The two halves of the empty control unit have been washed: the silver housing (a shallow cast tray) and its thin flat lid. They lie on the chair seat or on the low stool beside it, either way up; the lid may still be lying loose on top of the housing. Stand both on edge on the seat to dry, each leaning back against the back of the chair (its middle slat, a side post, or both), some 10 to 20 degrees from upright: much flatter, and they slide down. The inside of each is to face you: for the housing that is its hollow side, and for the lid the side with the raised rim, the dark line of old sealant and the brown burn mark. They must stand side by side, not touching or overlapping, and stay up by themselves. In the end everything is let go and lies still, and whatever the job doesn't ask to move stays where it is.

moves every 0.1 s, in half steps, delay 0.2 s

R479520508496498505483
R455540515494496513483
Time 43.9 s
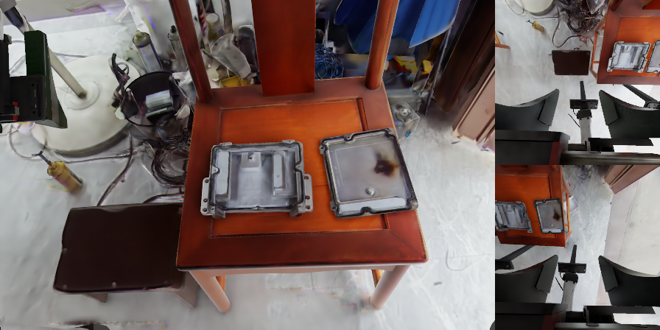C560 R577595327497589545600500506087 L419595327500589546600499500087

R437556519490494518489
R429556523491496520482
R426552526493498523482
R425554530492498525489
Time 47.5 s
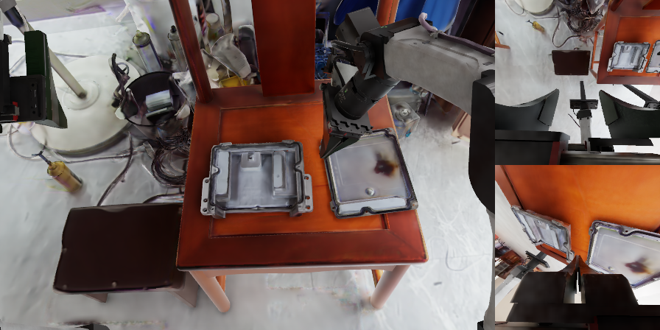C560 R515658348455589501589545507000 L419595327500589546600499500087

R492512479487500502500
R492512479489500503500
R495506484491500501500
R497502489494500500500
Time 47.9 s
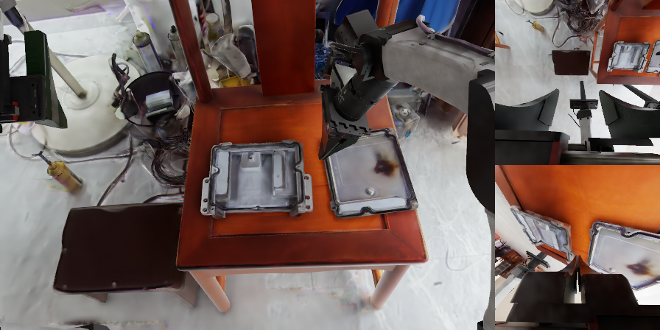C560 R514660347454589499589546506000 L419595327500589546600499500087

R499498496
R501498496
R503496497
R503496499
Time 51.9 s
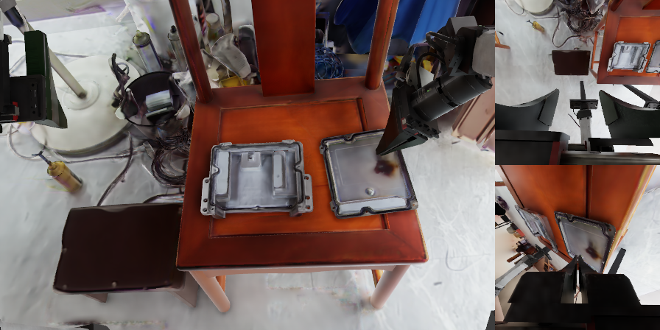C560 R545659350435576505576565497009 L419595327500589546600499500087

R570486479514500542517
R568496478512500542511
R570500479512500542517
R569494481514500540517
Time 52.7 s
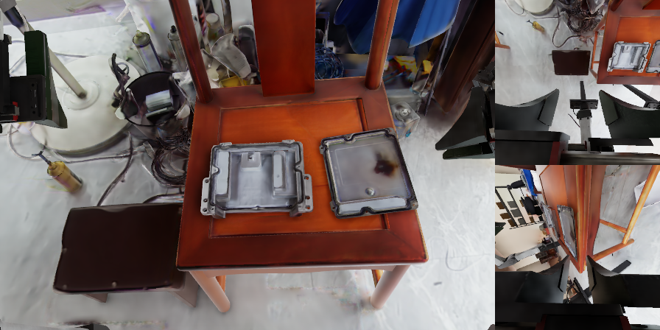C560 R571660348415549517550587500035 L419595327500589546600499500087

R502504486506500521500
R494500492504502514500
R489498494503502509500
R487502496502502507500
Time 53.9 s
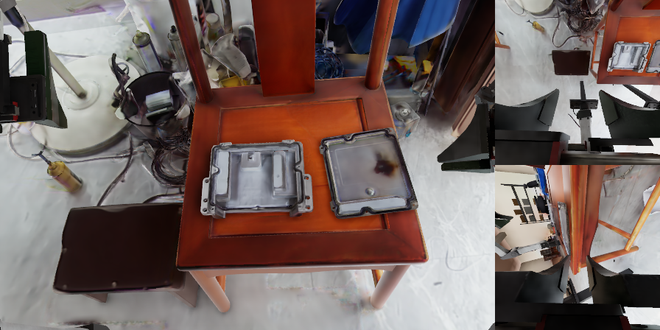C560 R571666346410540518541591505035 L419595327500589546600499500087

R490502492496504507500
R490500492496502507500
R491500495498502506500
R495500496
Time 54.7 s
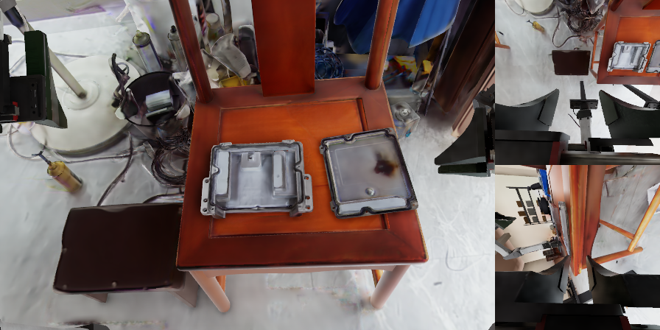C560 R569666345409538519539592503035 L419595327500589546600499500087

R491498501500498487518
R484494503500496475518
R475488505502494461525
R479472514509492446515
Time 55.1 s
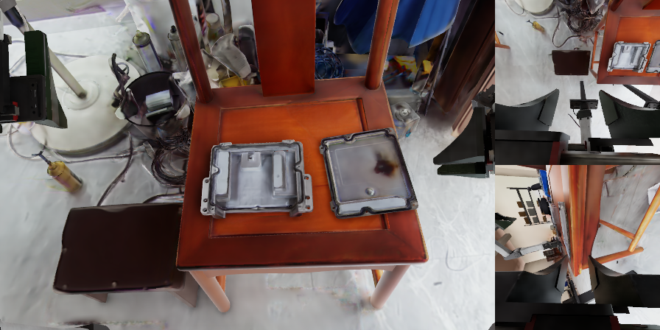C560 R567668344409538518539592500052 L419595327500589546600499500087

R474474521513494447509
R470488522513498454500
R463510517509502465500
R466520514506504475500
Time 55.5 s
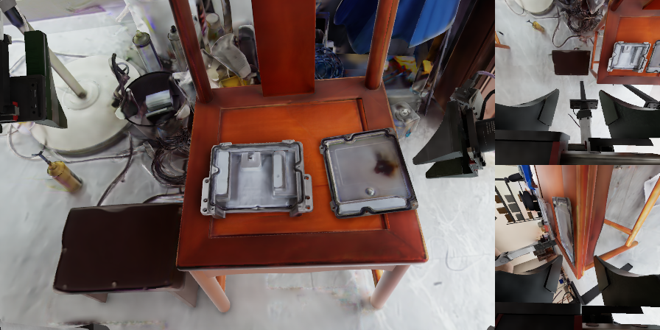C560 R559665343417554513555583505066 L419595327500589546600499500087

R482512522511506480500
R495508528514506483500
R503506530518506485500
R505500529517504487500
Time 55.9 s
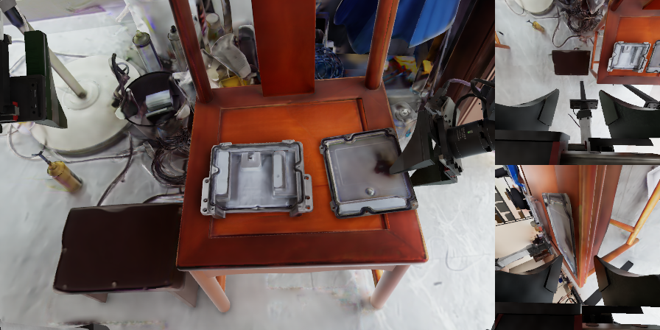C560 R551670341420559510559581501066 L419595327500589546600499500087

R505502525514502488500
R506504525514502488500
R510508522514502488500
R511506518512502489500
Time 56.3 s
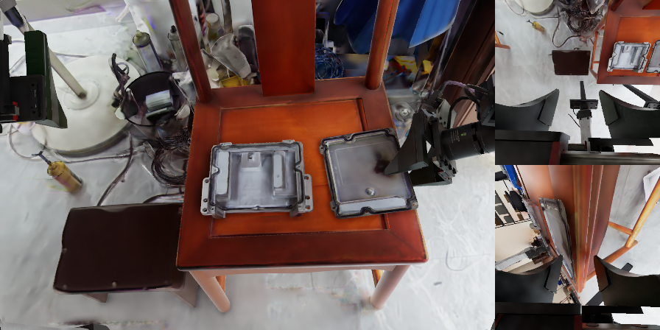C560 R550672342421559513560580502066 L419595327500589546600499500087

R511508516510500489500
R510512516510500489500
R508516515510500489500
R508520513508500490500
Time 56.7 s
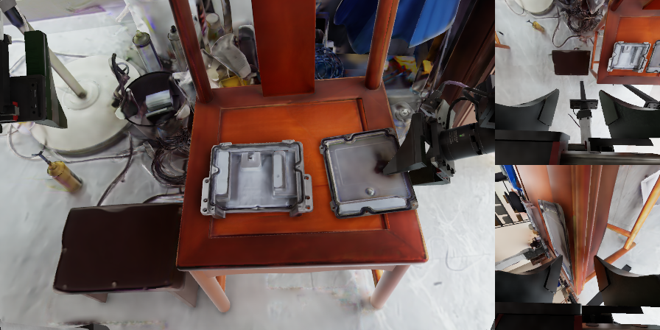C560 R550673343421560514561580504066 L419595327500589546600499500087

R509518511506500489500
R511516512505502491500
R511512512505502491500
R511510510505502491500
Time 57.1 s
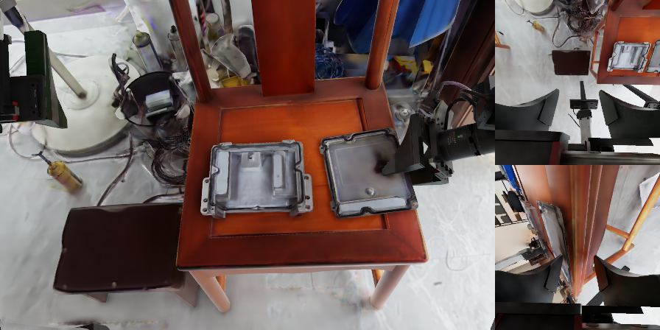C560 R550674343421560514561579505066 L419595327500589546600499500087

R511510510505500491500
R511510510505500491500
R511510510505500491500
R510510509505500491500
R510510508505500491500
R508508507505500491500
R508508507504500493500
R508508507504500493500
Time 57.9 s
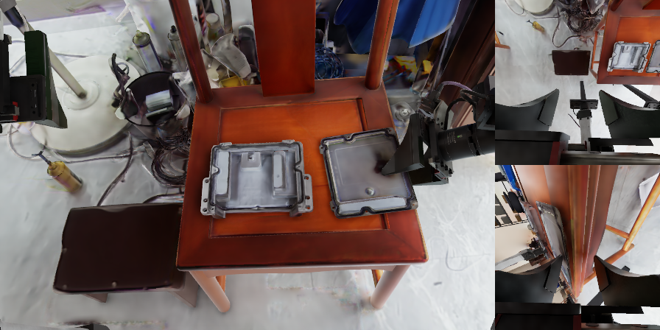C560 R550674344421560515561579504067 L419595327500589546600499500087

R508508507504500493500
R519508506504500493500
R527506507504500493500
R535506507504500493500
R544506508504498493500
R540506507504498493500
R537506502
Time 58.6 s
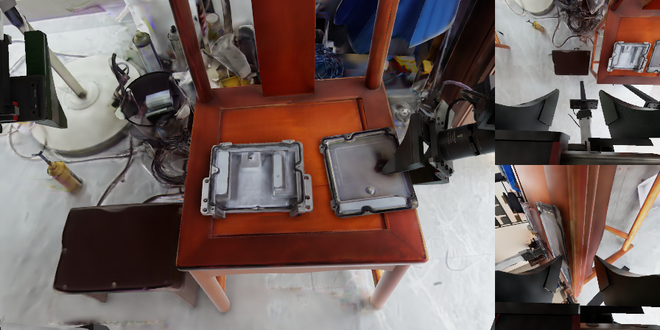C560 R551675345422561516562578505068 L419595327500589546600499500087

R530506493
R530506493
R532506492
R530506491
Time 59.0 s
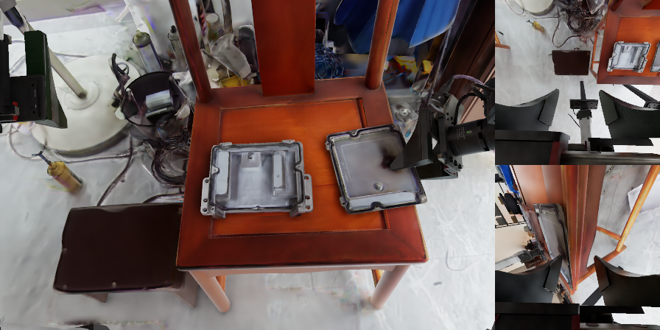C560 R555674346423561518563577507068 L419595327500589546600499500087

R531506489
R527506490496496501500
R521506488496496501500
R514506488
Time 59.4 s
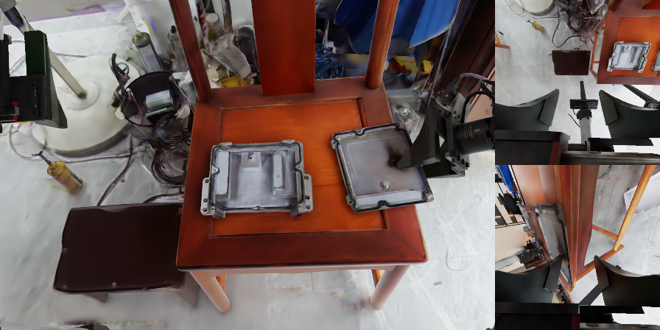C560 R559674347423562518564577507068 L419595327500589546600499500087

R511506487
R511506487
R511506487
R508506488
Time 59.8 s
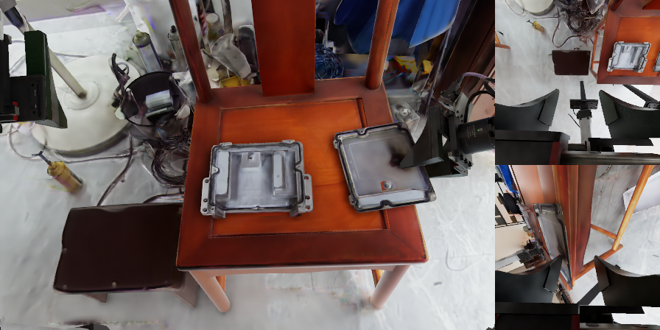C560 R559674347423562518564577508068 L419595327500589546600499500087

R506506487
R506506489
R506506489
R504496489495498503500
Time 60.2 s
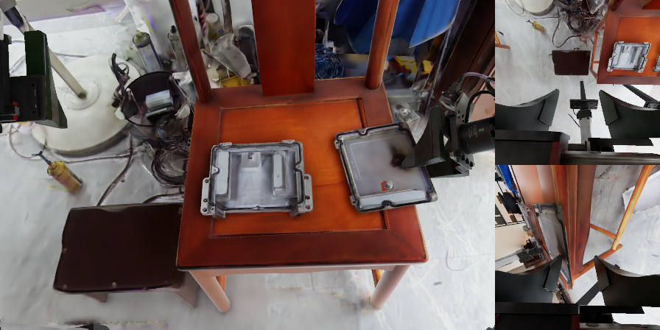C560 R560674347423562518564577508068 L419595327500589546600499500087

R503484490494498504500
R494476492495498515500
R487470494495500528500
R476466496494500538494
R467460498495500547494
R466454500497500547487
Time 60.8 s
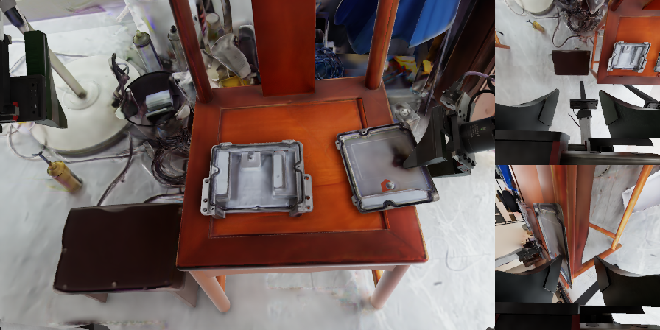C560 R560674347421559516561579508066 L419595327500589546600499500087

R464450501498502546490
R466448500498502539479
R469448498498502537484
R473452500498502531490
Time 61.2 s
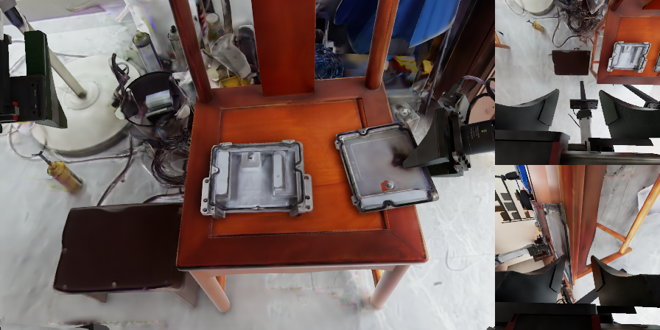C560 R558673347414549515550586508048 L419595327500589546600499500087

R477460499496504524500
R479460499494504523500
R481460500495504522500
R481460500495504522500
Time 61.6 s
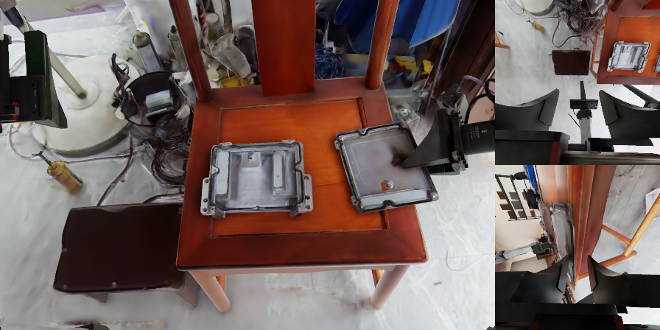C560 R557672347412546515547588509039 L419595327500589546600499500087

R481460500495504522500
R481462500495504522500
R485466499496504520500
R489474501497504516500
R494484500499504510500
R496492501
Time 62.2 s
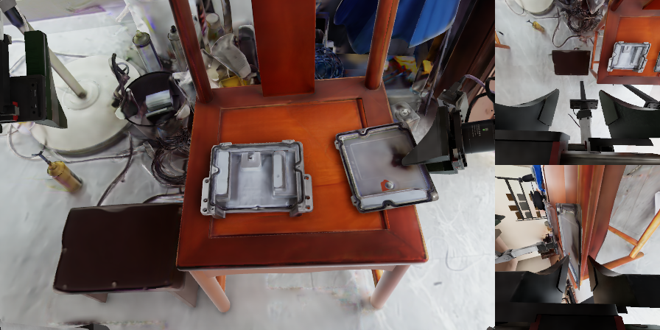C560 R556668347409540515541591507039 L419595327500589546600499500087

hold
hold
hold
hold
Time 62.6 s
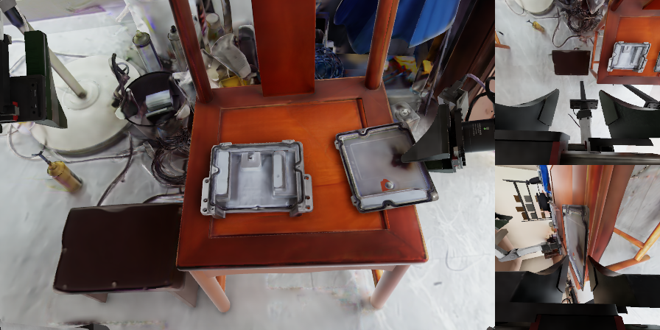C560 R555667347408537516538592507039 L419595327500589546600499500087

R501502498498500499461
R501502498501500498461
R497498497497500501481
R495504496501496498494
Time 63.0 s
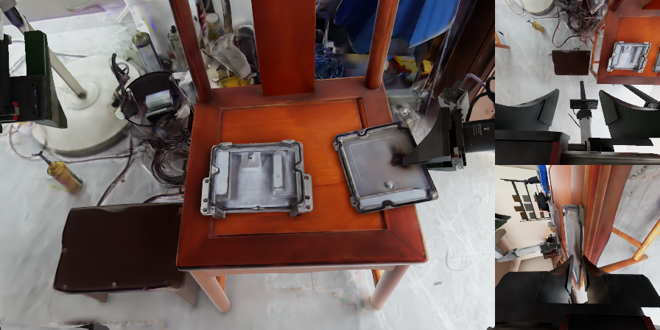C560 R556667347409537517538592506013 L419595327500589546600499500087

R499510497500496494495
R501510498501496492495
R503510497501496492495
R501492496501496492495
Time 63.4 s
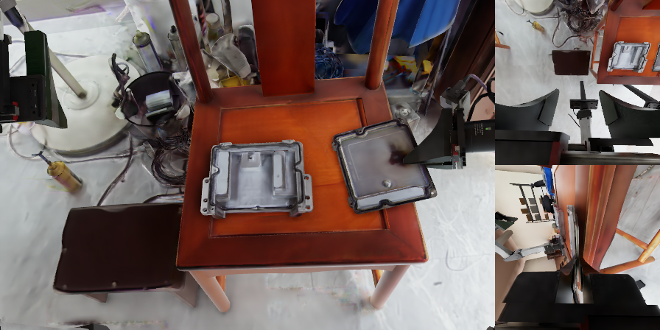C560 R555666347408534518536593505006 L419595327500589546600499500087

R499476496501498492495
R493458496500498494495
R491442495500498494495
R489428496
R487416496
R485390499501500503495
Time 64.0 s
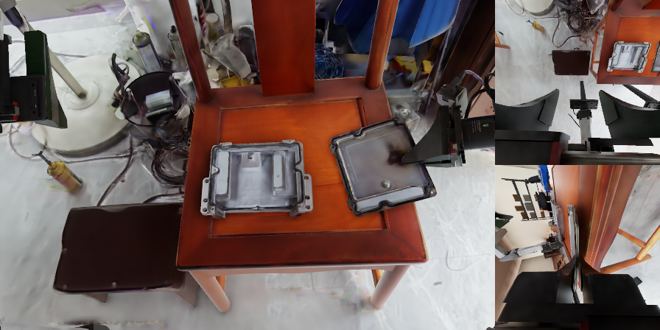C560 R554664347409539515540591507006 L419595327500589546600499500087

R484370503506498502495
R481368513512490496495
R480372523523484488495
R478384522528478484495
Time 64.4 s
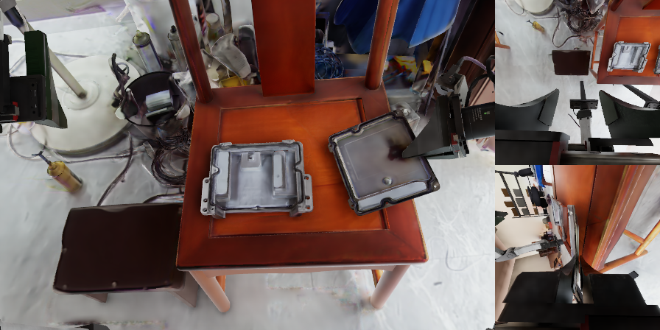C560 R552654347412545512546588511006 L419595327500589546600499500087

R477396513529474482495
R477402512530472480495
R480404510532472481495
R480404510532472481495
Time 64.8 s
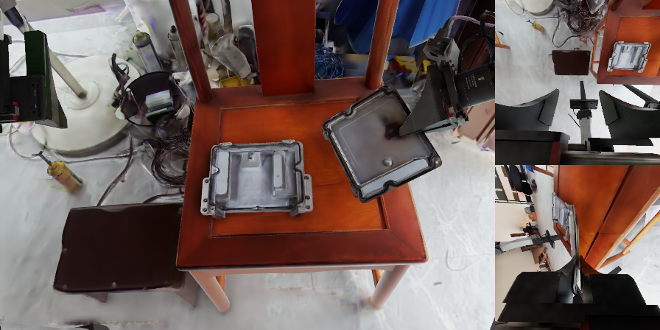C560 R549645352417556505555578531006 L419595327500589546600499500087

R480406508533472481495
R480412508533470481495
R480420508533470481495
R480430508534470480495
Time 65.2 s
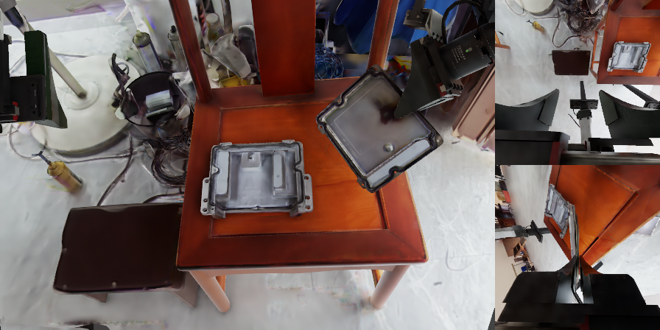C560 R545636355426567502558563552006 L419595327500589546600499500087

R480442508532470479495
R482454511530470478495
R482458515532470479495
R486470518530468478495
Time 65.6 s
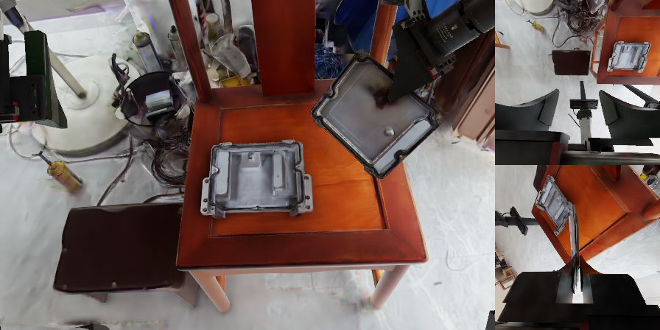C560 R542629357436576503555544571006 L419595327500589546600499500087

R485484520530468478495
R486492523530468478495
R486496525532468479495
R485496533537468478495
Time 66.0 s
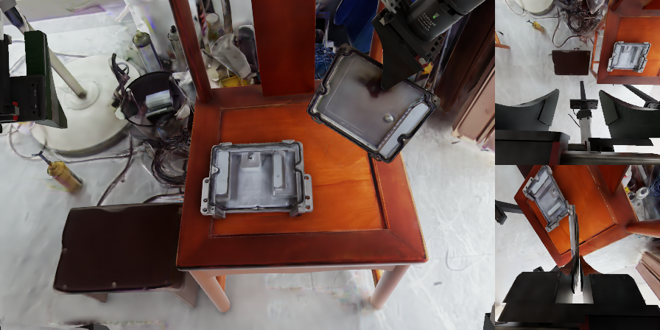C560 R538627359446584504546525585006 L419595327500589546600499500087

R485496539541468478495
R484500548545468479495
R484500549547466480495
R485492552551466479495
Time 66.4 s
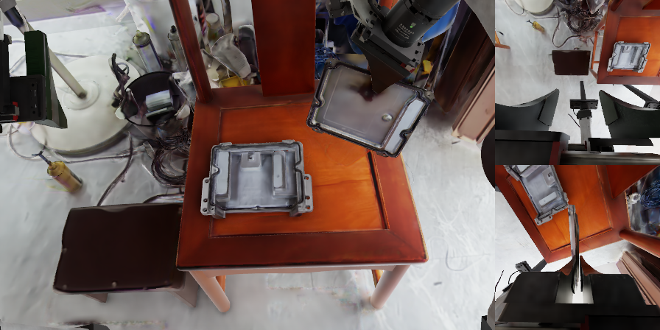C560 R535631360457590505533511594006 L419595327500589546600499500087

R484478556555466480495
R482470561559466481495
R483462564560468484495
R489454560554476490495
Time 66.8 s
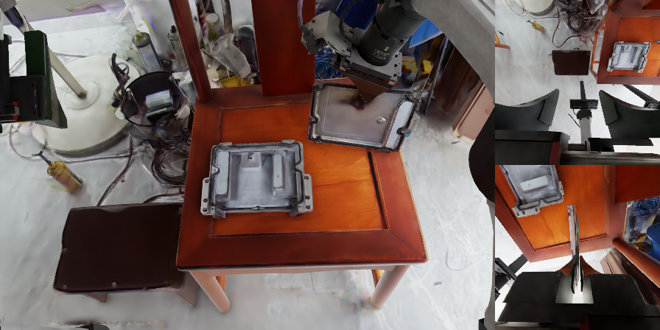C560 R533639362469595508515497599006 L419595327500589546600499500087

R493454559546486496495
R498458558537492502495
R497464554532496504495
R496468549528496503495
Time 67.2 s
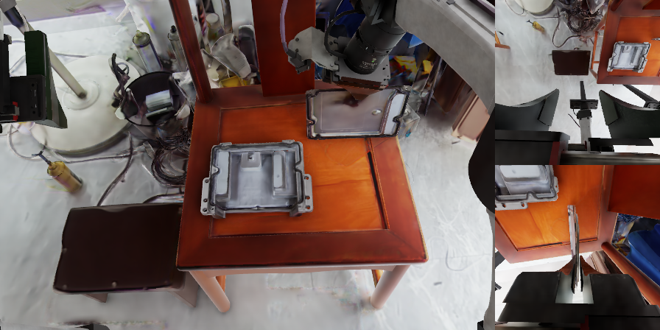C560 R531641365473595516503484599006 L419595327500589546600499500087

R495474547526496504495
R495478547526496504495
R496482545524496504495
R496482543524496504495
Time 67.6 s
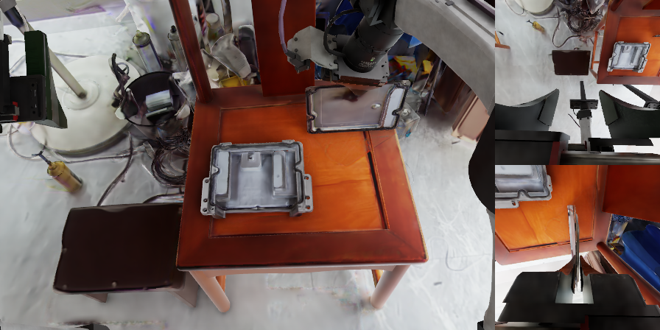C560 R531641367474595519502481598006 L419595327500589546600499500087

R496482543522498505495
R497482541522498505495
R497482541520498504495
R495482541520498504495
